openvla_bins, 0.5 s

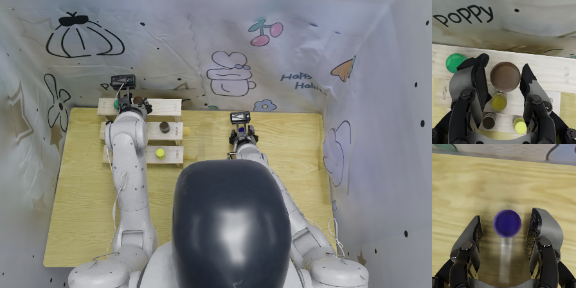R 97 -48 1366, -7 -48 88, 100 -8 3, 55. L -251 -138 1161, -7 -48 88, 100 -9 3, 35. Camera 1288, 0 -36 -93

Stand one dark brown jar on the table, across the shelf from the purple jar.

93 145 83 128 126 121 116 69 183 142 128 128 128 46
